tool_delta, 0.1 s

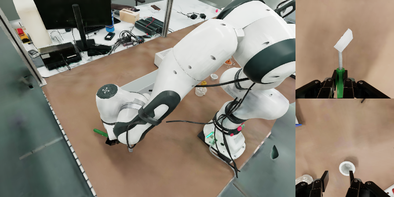R 538 649 939, -11 98 -17, 92 17 37, 45. L -99 729 349, 2 100 -2, -41 -1 -91, 16. Camera 788, 5 76 65, 100 -7 0

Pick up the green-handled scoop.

R519510441520485487501 L512496415501502502484
